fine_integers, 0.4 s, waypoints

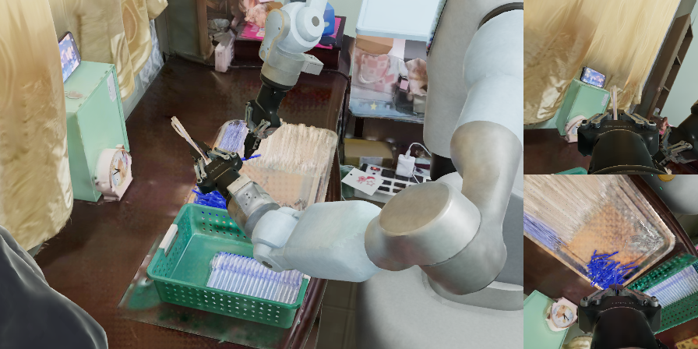R 443 55 135, 29 23 -93, -70 72 -4, 3. L 522 168 240, 73 -68 4, -65 -66 38, 9. Camera 183 1083 954, 17 -76 -63, -98 -22 0
44316,5490,13543,-10543,25601,1481,274,52243,16831,23995,17267,-3218,15444,885

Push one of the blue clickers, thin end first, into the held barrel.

46886,6992,24428,-6210,23222,2039,0,52226,16813,23992,17257,-3210,15446,0
